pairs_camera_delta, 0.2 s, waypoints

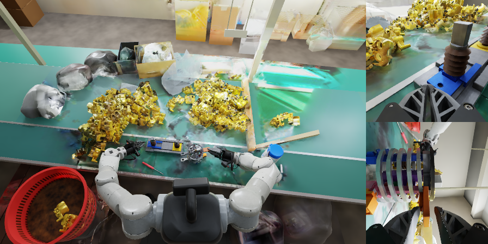R 177 183 1317, -95 -26 17, 0 -55 -83, 23. L -278 150 1407, 71 -27 64, 63 65 -42, 0. Camera 1310, -1 -54 -84

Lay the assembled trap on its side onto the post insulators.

R: position x=-1 y=+0 z=+0 grip=-23 | L: position x=+0 y=+0 z=+0 rotation rx=+0.0 ry=+0.0 rz=+0.0
